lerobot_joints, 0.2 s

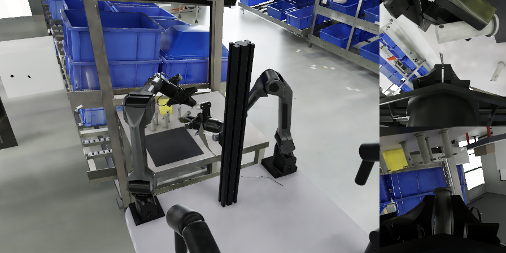R joints 67 99 -35 42 -58 -5, 276 29 118, 84 52 -16, -48 84 25, 19. L joints -30 102 -83 -46 52 21, 327 -27 158, 11 -75 -65, 52 60 -61, 2. Camera -811 448 870, 77 -31 -56, -38 -93 0
{"right_j1.pos": 67.0, "right_j2.pos": 99.1, "right_j3.pos": -35.0, "right_j4.pos": 42.2, "right_j5.pos": -58.4, "right_j6.pos": -4.7, "right_grip.pos": 23, "left_j1.pos": -29.7, "left_j2.pos": 102.0, "left_j3.pos": -83.2, "left_j4.pos": -46.3, "left_j5.pos": 52.4, "left_j6.pos": 21.2, "left_grip.pos": 3}

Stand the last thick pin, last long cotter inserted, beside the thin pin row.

{"right_j1.pos": 66.8, "right_j2.pos": 99.1, "right_j3.pos": -34.8, "right_j4.pos": 41.9, "right_j5.pos": -58.4, "right_j6.pos": -4.3, "right_grip.pos": 0, "left_j1.pos": -29.7, "left_j2.pos": 102.0, "left_j3.pos": -83.2, "left_j4.pos": -46.4, "left_j5.pos": 52.4, "left_j6.pos": 21.3, "left_grip.pos": 0}
